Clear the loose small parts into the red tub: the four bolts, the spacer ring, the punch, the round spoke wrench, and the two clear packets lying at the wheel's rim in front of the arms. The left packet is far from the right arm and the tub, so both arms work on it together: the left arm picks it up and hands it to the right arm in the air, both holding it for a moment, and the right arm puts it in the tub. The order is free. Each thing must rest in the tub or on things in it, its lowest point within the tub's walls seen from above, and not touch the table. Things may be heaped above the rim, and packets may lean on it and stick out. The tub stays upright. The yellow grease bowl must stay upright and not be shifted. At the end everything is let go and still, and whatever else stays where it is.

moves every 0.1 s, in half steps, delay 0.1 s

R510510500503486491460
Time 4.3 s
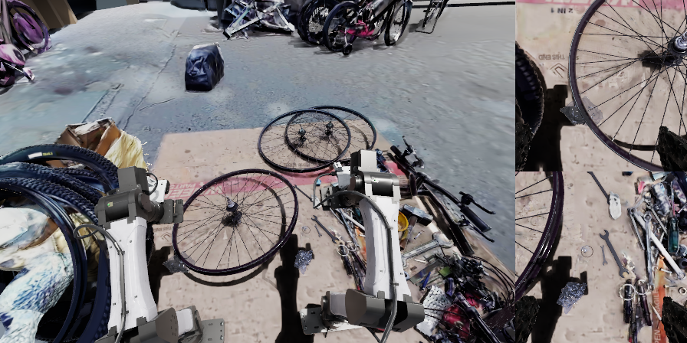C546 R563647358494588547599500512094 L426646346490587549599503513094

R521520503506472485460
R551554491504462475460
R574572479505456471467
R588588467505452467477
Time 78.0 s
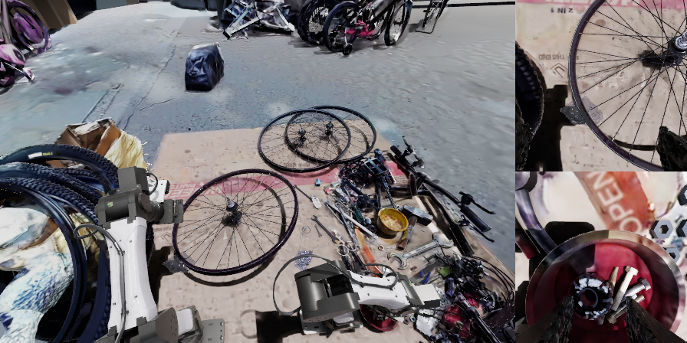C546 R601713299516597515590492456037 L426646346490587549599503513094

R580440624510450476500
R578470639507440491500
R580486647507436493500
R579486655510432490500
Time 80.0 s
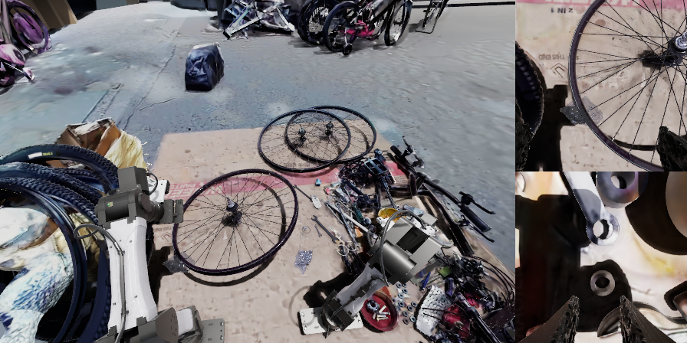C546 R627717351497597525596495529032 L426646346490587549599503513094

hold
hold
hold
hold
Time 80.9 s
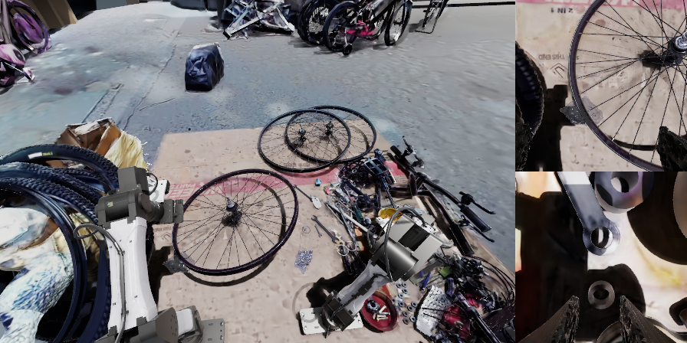C546 R627721352495597523595498530032 L426646346490587549599503513094

R500524500495500507500
R498514498
R498506498
R495506495
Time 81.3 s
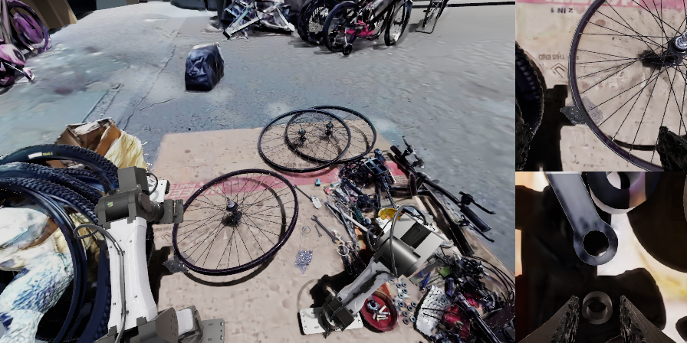C546 R628724353492597522595501530032 L426646346490587549599503513094

R495506495
R495506495
R495506495
R495506495
R495506497
R497506496
R497506496
R497506494
R495506495498500500467
R495506495498500500467
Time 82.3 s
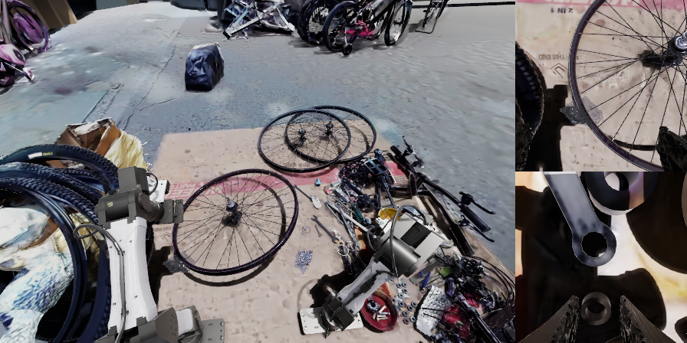C546 R628724353492597522595501530026 L426646346490587549599503513094

R497506494498500500480
R497506494498500500480
R497506494498500500480
R497504494
R497504494
R497504494
R497504494
R497504494
R497504494
R497504494
R497504494
R497486496501500496490
R499466496505500491490
R498422486513504480490
R496376478521508468490
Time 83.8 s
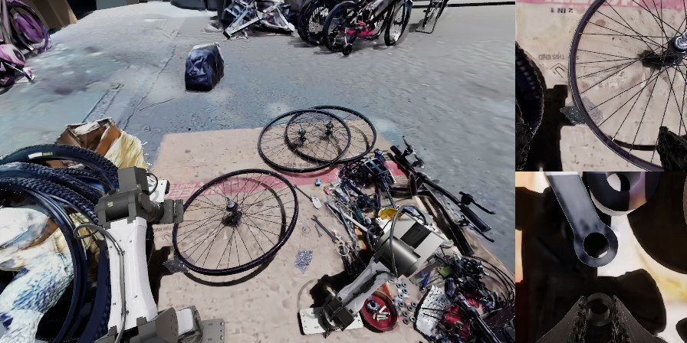C546 R627723353492597523595501530020 L426646346490587549599503513094

R483366438519524466490
R476374405515540469490
R459424363505550483490
R449462344499554492490
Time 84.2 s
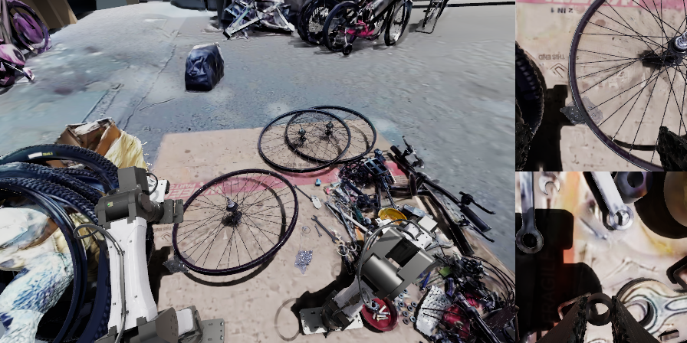C546 R621708343506595531597487522020 L426646346490587549599503513094

R445480341497554496490
R437482342497552496490
R446490361500546498490
R451504380498538500490
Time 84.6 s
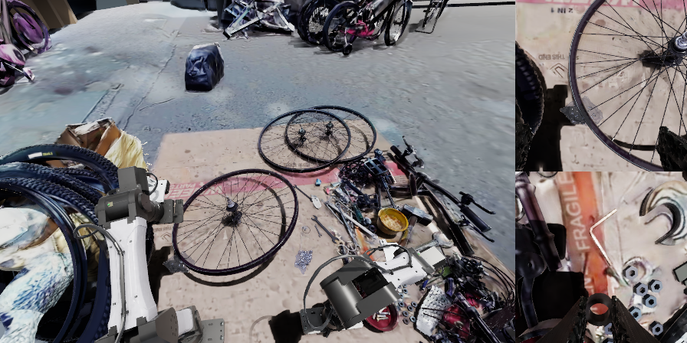C546 R613706318517595528599484494020 L426646346490587549599503513094

R453536415496522515490
R454558441497510529490
R460552466499504531490
R466540481500502526490
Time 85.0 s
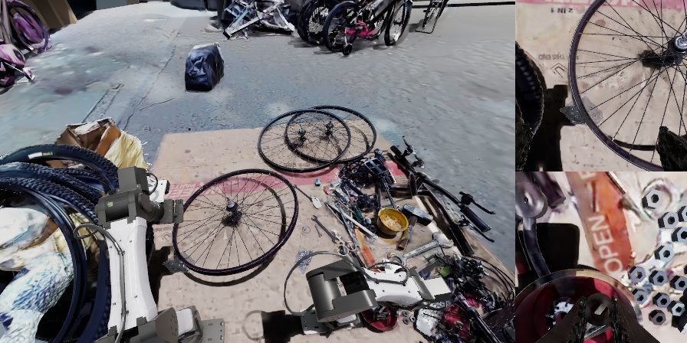C546 R607713303512597522598493479020 L426646346490587549599503513094

R481514493504502511490
R489500498
R494492501
R494492501
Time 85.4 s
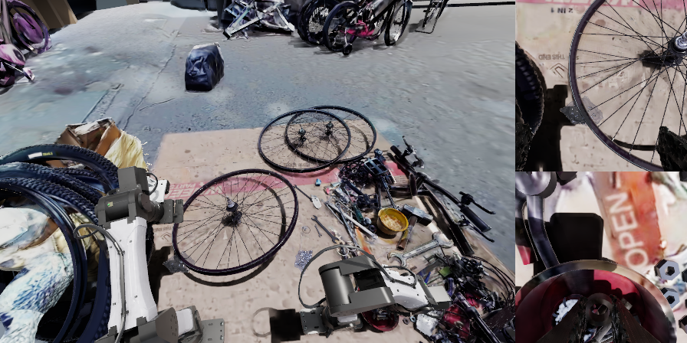C546 R604718301503598521598501479020 L426646346490587549599503513094

R494492501
R494492501
R494492501
R494494501
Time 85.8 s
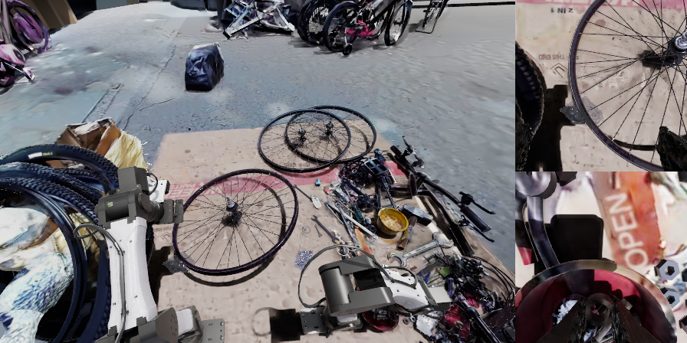C546 R604718301503597522598501478020 L426646346490587549599503513094

R494494501
R494496501
R494498501
hold
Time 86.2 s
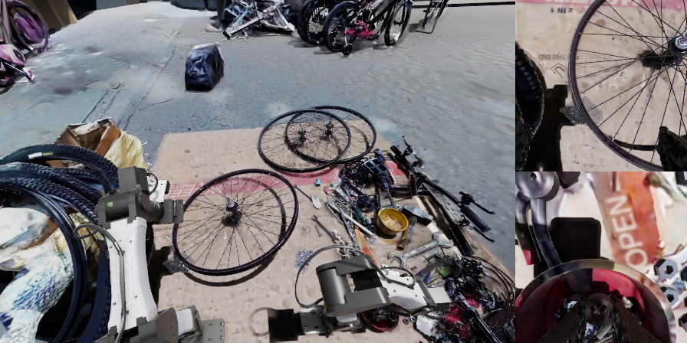C546 R604717301504597523598501478020 L426646346490587549599503513094

hold
hold
hold
hold
R502500500500500498514 L494512499502498502460
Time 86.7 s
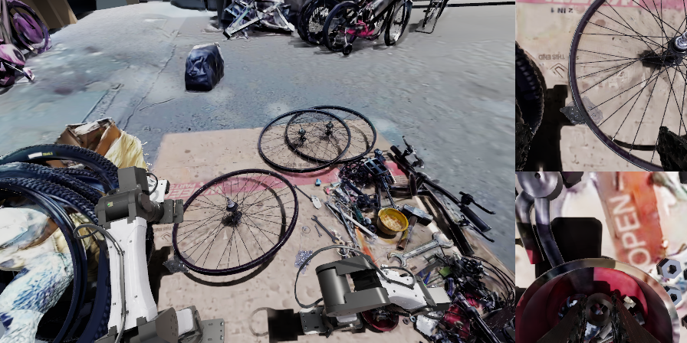C546 R603717301504597523598502478020 L426646346490587549599503513094

R502500500500500498512 L487524496503498504460
R498486502497502496510 L477556484505494507460
R495470505495504493500 L465576473508492511465
R480438512490484479518 L457596463511488514476
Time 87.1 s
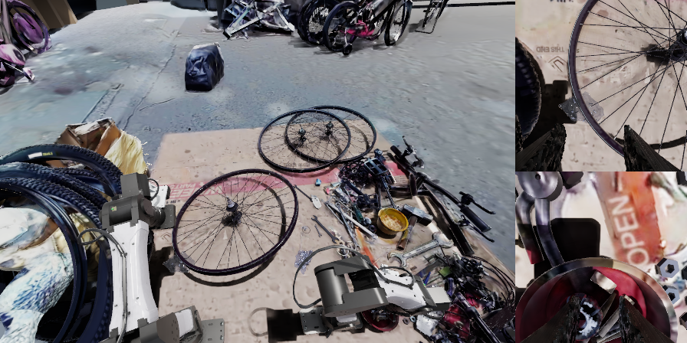C546 R603716301505597523598500478031 L425654343490588546599503516036

R465412518484466468518 L450602466515488518493
R437400513476428466510 L448610468517486519500
R416398504468400467500 L447610473520486521500
R404406498464384470500 L448604478522486521500
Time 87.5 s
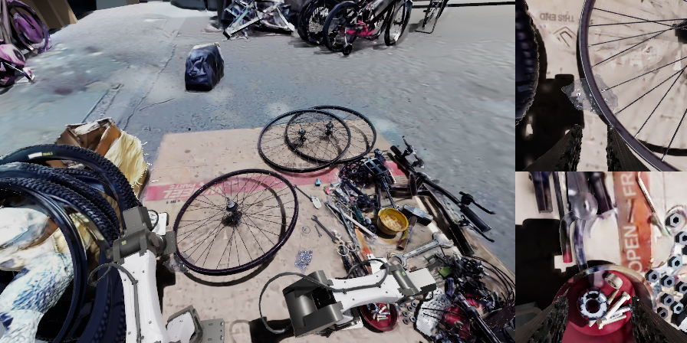C546 R596703307518596524598481502049 L420676333484588545597505525021

R398412495467378471500 L449598484524486520500
R402418494475378472500 L456588491525488518500
R406418498483378470500 L463580494525490516500
R409422501493380473500 L472570503527494514500
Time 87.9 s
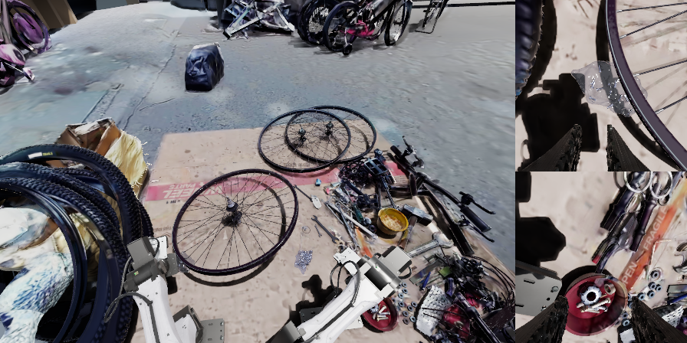C546 R579688311518594527572468562049 L414697325474585546593509535021

R411422503500380476500 L479564510528496511500
R415426502509386480500 L488558514528500508500
R416428504514386486500 L495554517529502503500
R415428500521390492500 L497538519525502502500
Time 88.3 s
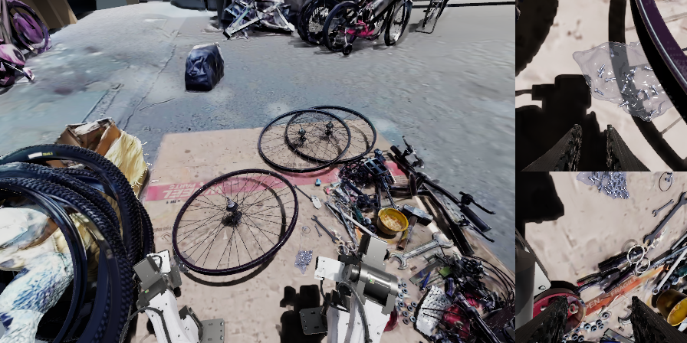C546 R562677312504593538512462592049 L413712322471582550591507542021

R409426501524390500500 L501526518521504503500
R402426496528392508500 L497504521519504503500
R393424492526388512500 L497496517515504504500
R390422484527390518500 L496490515513504504500
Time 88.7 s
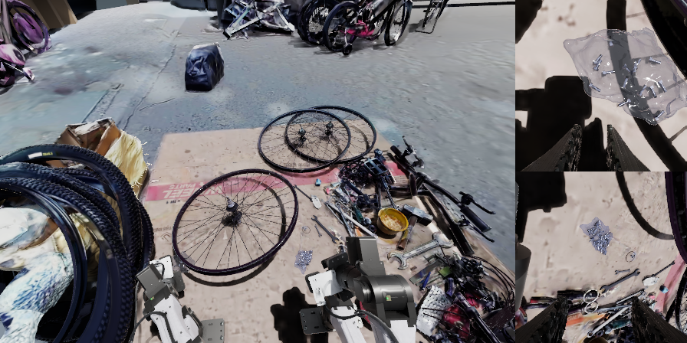C546 R547668310478588542458452577049 L413718322471579554590504543021

R388418482528392522500 L498492512509504503500
R387414481529400526500 L500496510509504503500
R381408478532400531500 L500496510507504503500
R390412476530414531500 L501498506504504501500
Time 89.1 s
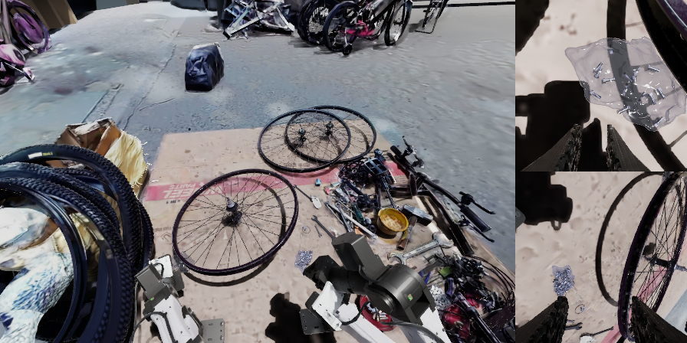C546 R532660301450583524425444536049 L413718323471577556591503542021

R403418476526430532500 L501496506
R425432486521452529500 L501498504
R438442492516466526500
R452450506514482520500
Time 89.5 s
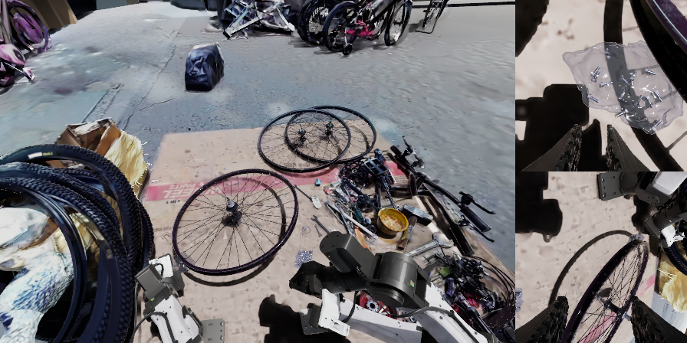C546 R522654294437577507423437503049 L413717324471576558591503541021

R461454511511490518500
R466456514511494518500
R468460514511496518500
R468460516511496516500
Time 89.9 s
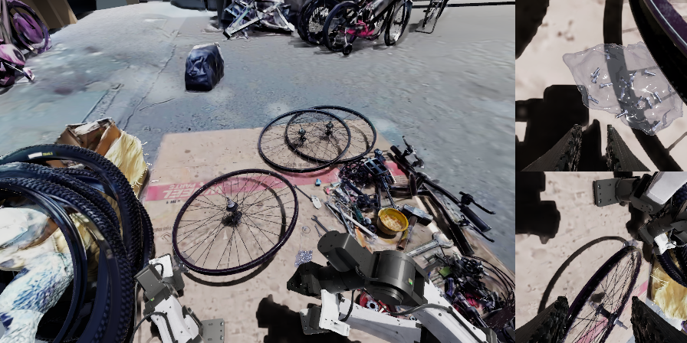C546 R521653294436577504423436499049 L413717324471576558591503541021

R468460516511498516500
R472466515509498515500
R478476512506500511500
R487486508505500507500
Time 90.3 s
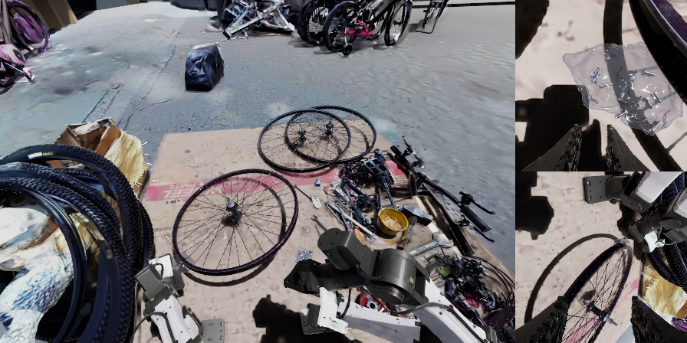C546 R518649295432573505426432496049 L413717324471576558591503541021

R493490505
R497496505
hold
hold
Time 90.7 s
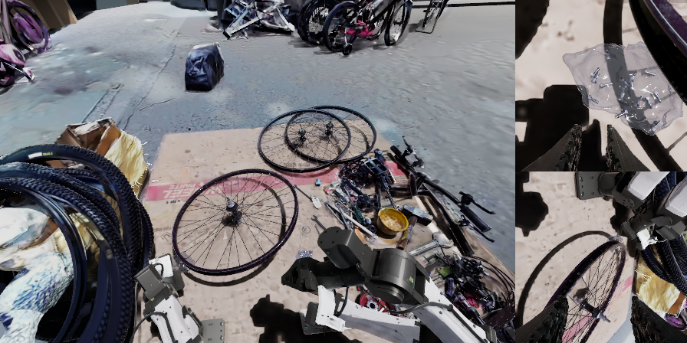C546 R517647295430571507429430494049 L413717324471576558591503541021

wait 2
L483484521513498506509
L467466542526498512509
L455462558535498512505
L450466565538500510500
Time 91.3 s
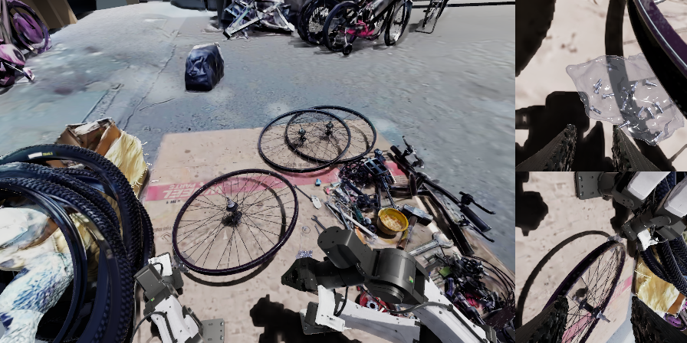C546 R516647295430571507429430494049 L411715327469572562591504541029

L455476560536500510500
L463478557537504512500
L468476552533504513500
L468470552533504515500
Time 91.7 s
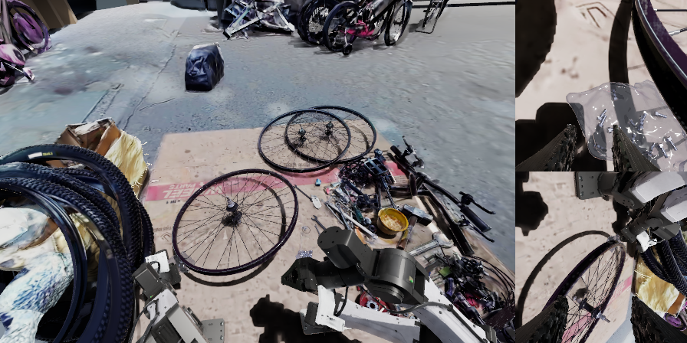C546 R516647295430571507429430494049 L407718333469566569591500541029

L472474547528504511500
L476482540524504508500
L484488535519504505500
L489494530515504504500
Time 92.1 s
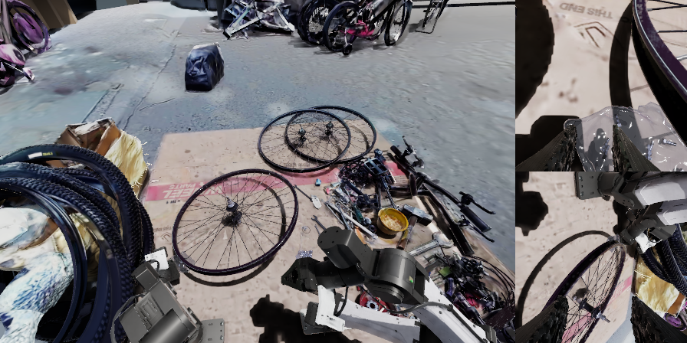C546 R516647295430571507429430494049 L404718338470559575592499538029

L491498528512502502500
L490500526511502502500
L493506519508502501500
L496512513504502501500
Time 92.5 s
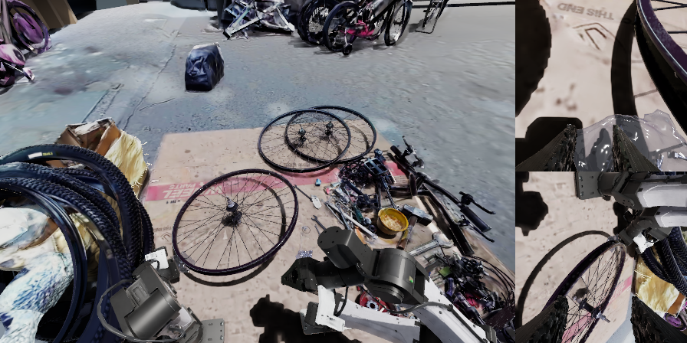C546 R516647295430571507429430494049 L403721340470557576593498538029

L499518506500502498500
L504526497493500495500
L505524495491500495500
L507524493491500493500
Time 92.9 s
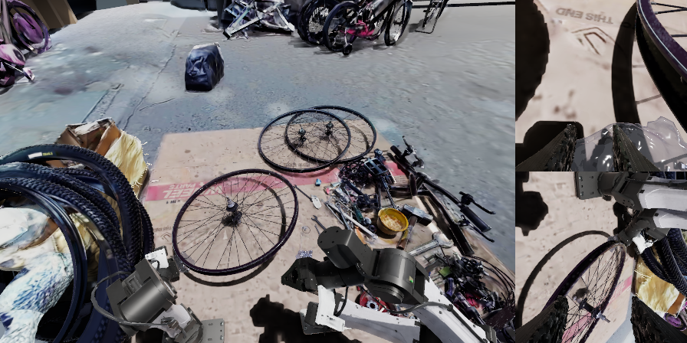C546 R516647295430571507429430494049 L402721341470555578593498537029

L507524493491498493500
L507524493491500493500
L507524493491500493500
L507524491491498493500
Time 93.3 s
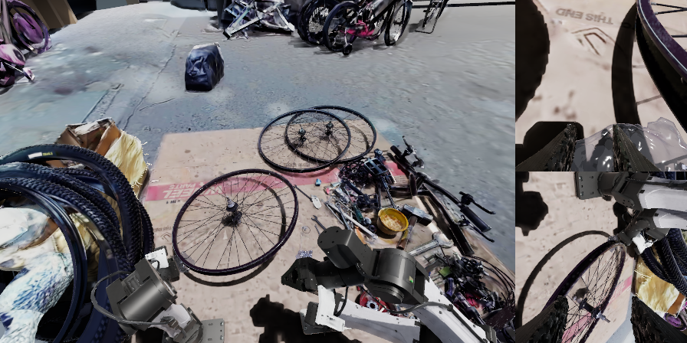C546 R516647295430571507429430494049 L402721342470555578593498537029

L507522491491498493500
L507522491491498493500
L507522491491498493500
L516536475482496487500
L526548459470494481500
L532548448466492479500
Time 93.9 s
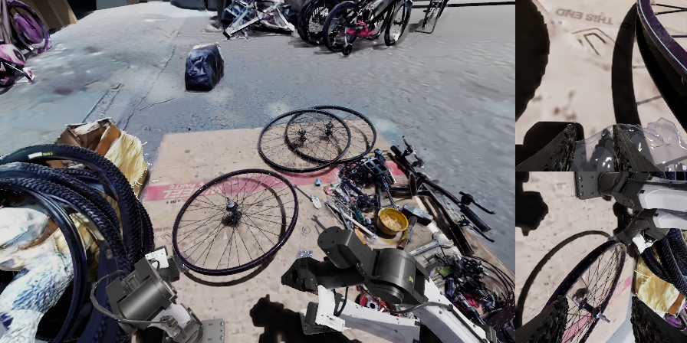C546 R516647295430571507429430494049 L402721342470555578593498537029

L538548437462490478500
L541550430460490476500
L540550426460488476500
L540550422458486477500
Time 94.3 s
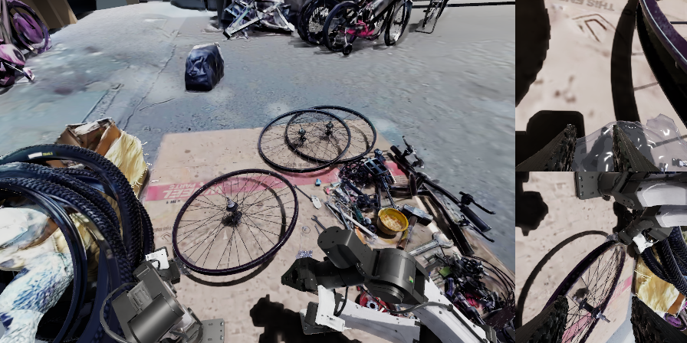C546 R516647295430571507429430494049 L404721338470562573592498539029

L539550420458484477500
L539548416455482475500
L538548412455480473500
L539548408453480473500
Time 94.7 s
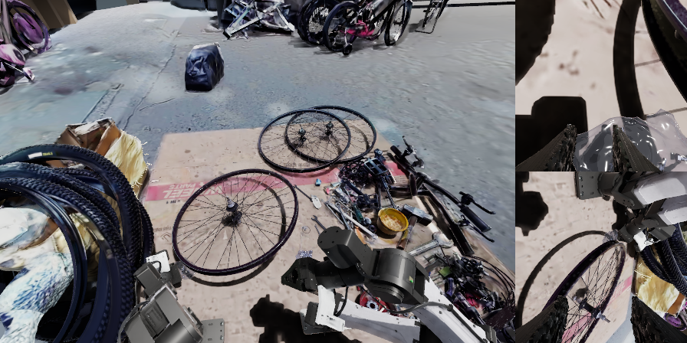C546 R516647295430571507429430494049 L406722332470569566590499543029

L541546406453478473500
L542544400453476472500
L543544393451476472500
L544542387450474470500
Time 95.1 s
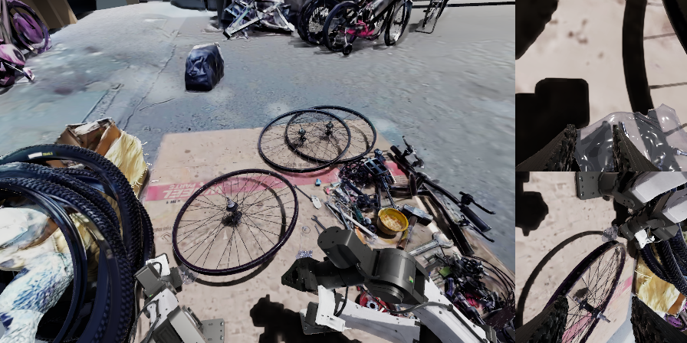C546 R517648295430571507428430494049 L409722326470577556587499549029

L547540381448474468500
L540534378450470470500
L536528378453468472500
L527524394461470476500
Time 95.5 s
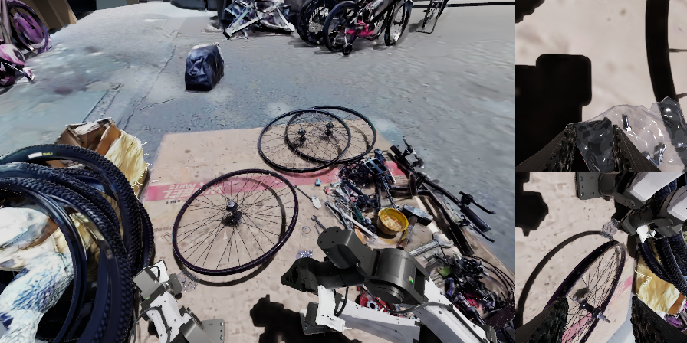C546 R517648295430571507428430494049 L410723316471585544582498557029

L520518412469476483500
L518514436474486488500
L517510455478492492500
L518498464483494493500
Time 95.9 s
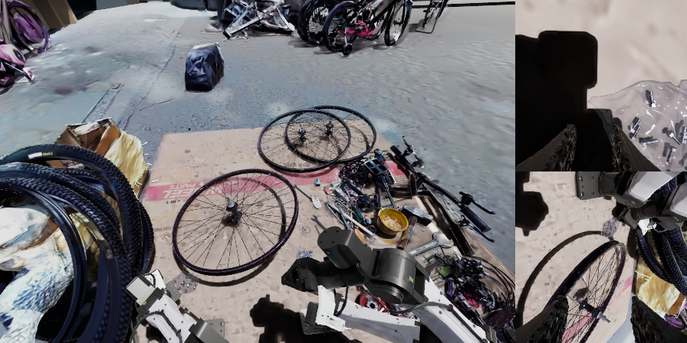C546 R517648295430571507428430494049 L411724307472590533575499566029

L521488466487494492500
L517476469491492495500
L512464476496492499500
L500456486499492504500
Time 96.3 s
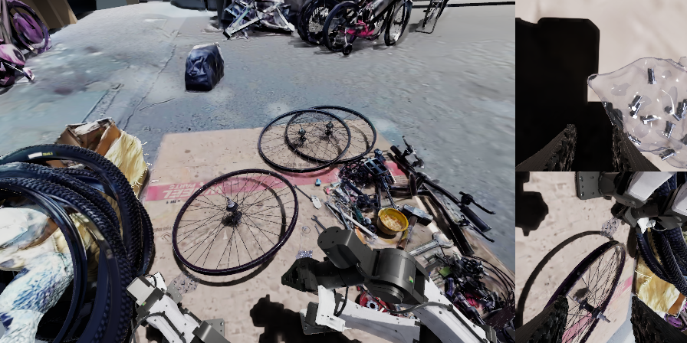C546 R517648295430571507428430494049 L414724304475593529574499567029

L491452493501492508500
L489464496501492508500
L491474495501494506500
L491480495501494504500
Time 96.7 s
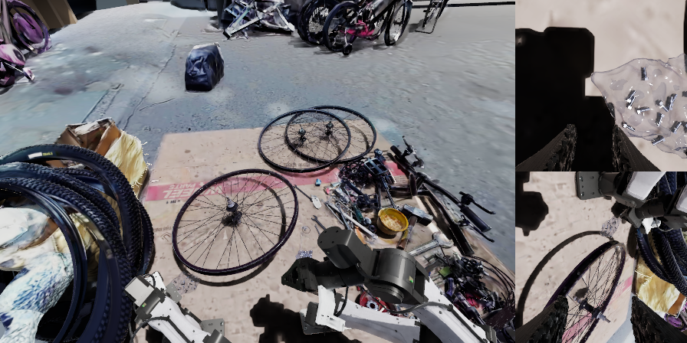C546 R517648295430571507428430494049 L414719303473592529573500568029

L489480496501494506500
L488480498501494508500
L486478498501494508500
L488482500501494506500
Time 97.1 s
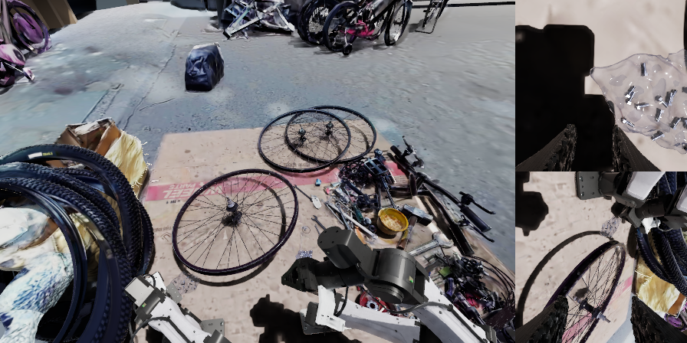C546 R517648295430571507428430494049 L414719303473592529573500568029

L492490499501494504500
L496496499
hold
hold
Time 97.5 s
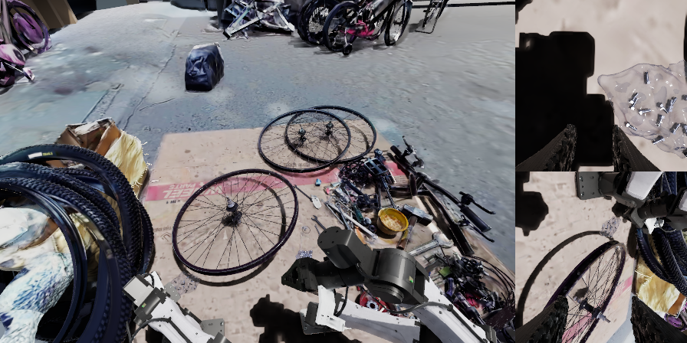C546 R517648295430571507428430494049 L413717303470591529571501570029

hold
hold
L502502502503478491500
L504502501504456485500
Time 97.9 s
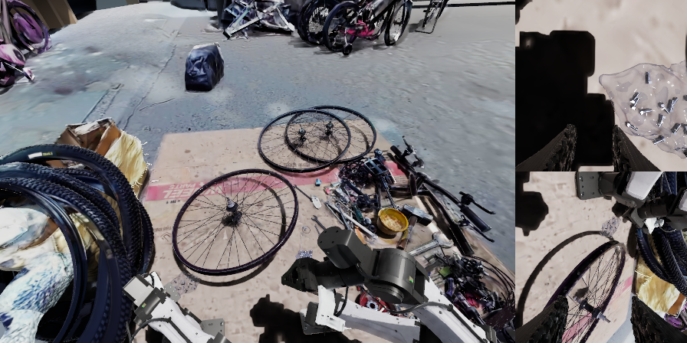C546 R517648295430571507428430494049 L413717303470591528570501571029

L511504506504430475500
L518506509505410467500
L520508511504398461540
L518508509503390459540
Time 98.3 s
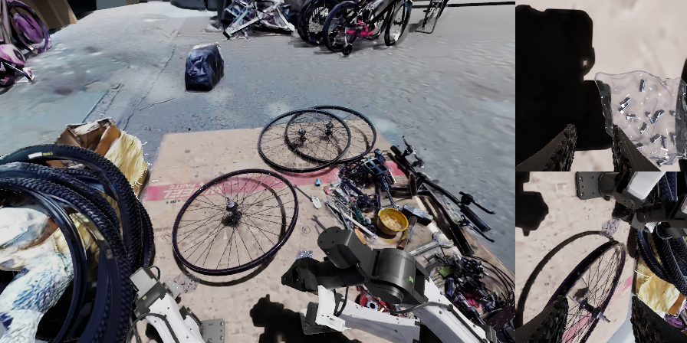C546 R517648295430571507428430494049 L415717305474594523548492587039

L515510506501382457540
L512516500497372456526
L509512503497372460515
L506508511498378464500
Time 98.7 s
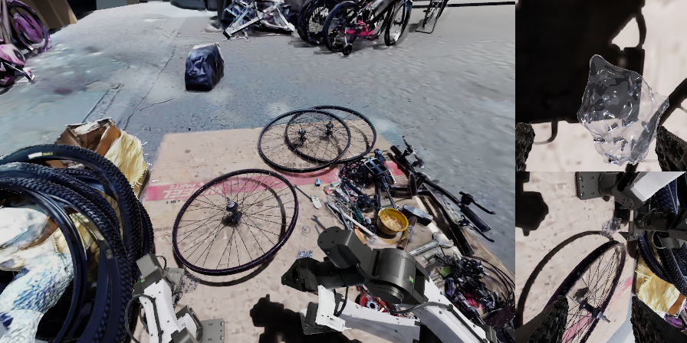C546 R517648295430571507428430494049 L419718308488598514500486599092

L507510519499392468500
L509510531501408469500
L512510536502432475500
L513510540503450479500
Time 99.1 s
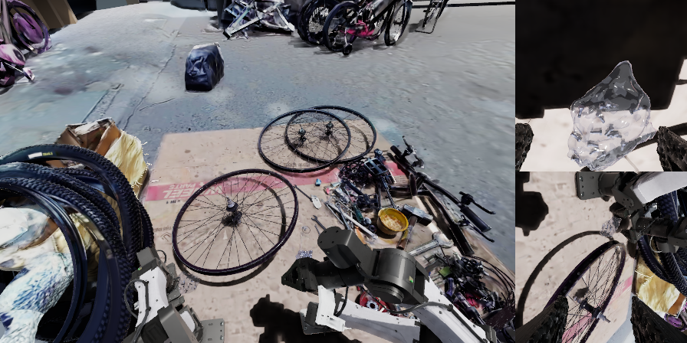C546 R517648295430571507428430494049 L419719310498600506449493586093

L512508533506470485500
L512506520504482489500
L510504510505492491500
L511504506503496493500
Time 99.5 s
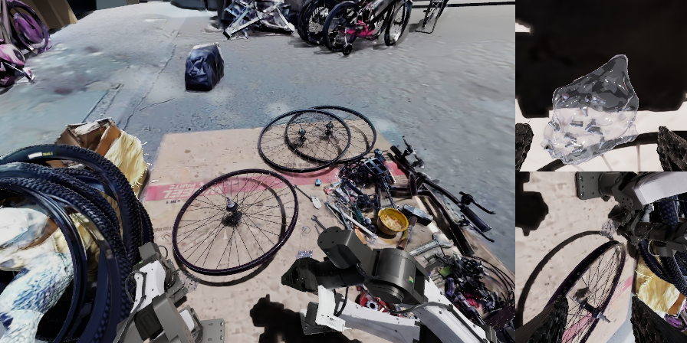C546 R517648295430571507428430494049 L419720313501600507435495576093

L511504506503500493500
L511506506501500494500
L511506504
L509506503
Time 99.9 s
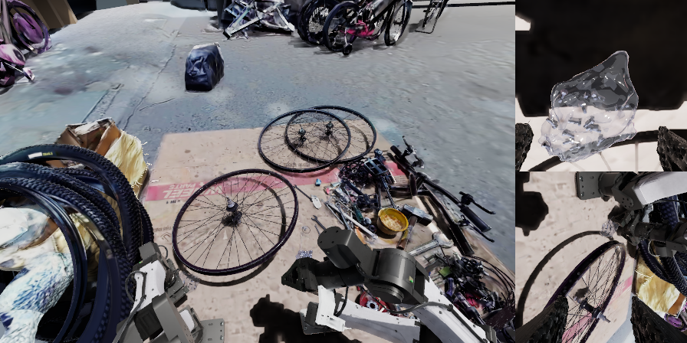C546 R517648295430571507428430494049 L419720314502600508434495575093

L504504499
hold
hold
hold
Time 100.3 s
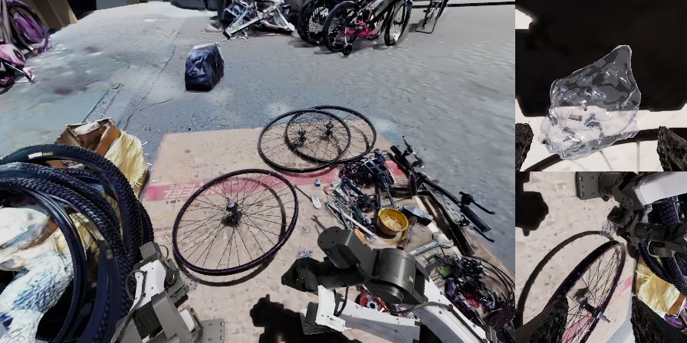C546 R517648295430571507428430494049 L420720315503600509434496575093

L504512497495502497500
L504522499493502495500
L504528499491500493500
L504528499491500493500
L504524499491500493500
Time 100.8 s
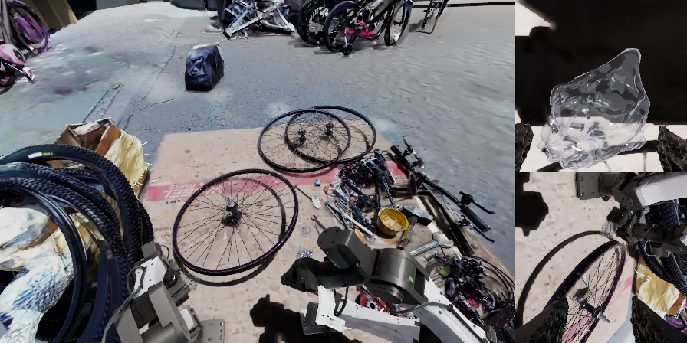C546 R517648295430571507428430494049 L421723314506600504435501576093

L504522497491500495500
L502514500495500497500
L501510496
L503510493
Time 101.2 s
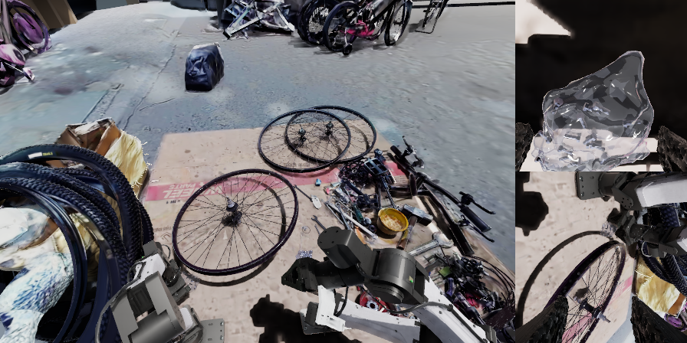C546 R517648295430571507428430494049 L421725315508600502435504576093

L505510493
L505510493
L503510493
L505510493
L505510493
L505510493496500499480
L505510493496500499480
L505510491496500499489
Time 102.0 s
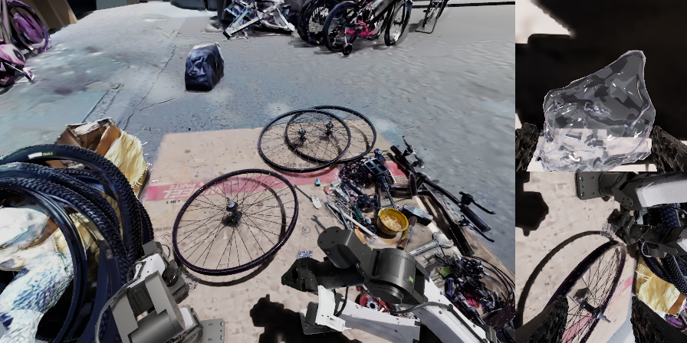C546 R517648295430571507428430494049 L420725315508600502435504576082

L505510491496500499494
L505510491496500499494
L505510491496500499494
L505510491496500499504
L505510491
L505510491
L505510491
L505510491
L505510491
L505510491
L505510491
L505498481495498495500
L507484470495496493500
L507460466491494493500
L508438462489494496500
